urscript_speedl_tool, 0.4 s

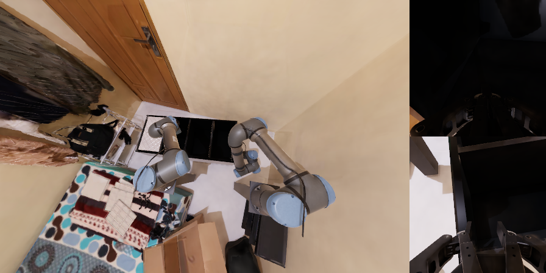R 162 1235 203, -49 86 11, 28 4 96, 45. L -585 1340 653, -43 86 28, -14 24 -96, 1. Camera 1598, -9 94 33, 100 10 0

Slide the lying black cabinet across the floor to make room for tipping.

speedl(in_tool([0.000, 0.000, 0.000, 0.00, 0.00, 0.00]), a=5) # right
rq_move(128) # right
speedl(in_tool([-0.033, 0.000, 0.019, -0.01, 0.01, -0.01]), a=5) # left
rq_move(254) # left
